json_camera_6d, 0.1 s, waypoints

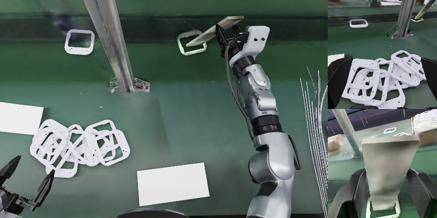R 161 -209 621, -29 -89 34, 91 -15 38, 44. L -289 130 539, 36 -81 47, 93 34 -13, 82. Camera 700, 3 -26 -97
{"right": {"position": [0.161, -0.209, 0.621], "rotation": [0.290, -0.423, -0.858, 0.913, -0.148, 0.381], "gripper": 0.044}, "left": {"position": [-0.289, 0.130, 0.539], "rotation": [0.054, -0.482, -0.874, 0.930, 0.342, -0.131], "gripper": 0.082}}

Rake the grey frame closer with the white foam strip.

{"right": {"position": [0.157, -0.207, 0.627], "rotation": [0.284, -0.432, -0.856, 0.916, -0.143, 0.376], "gripper": 0.000}, "left": {"position": [-0.289, 0.130, 0.539], "rotation": [0.054, -0.482, -0.874, 0.930, 0.342, -0.131], "gripper": 0.082}}
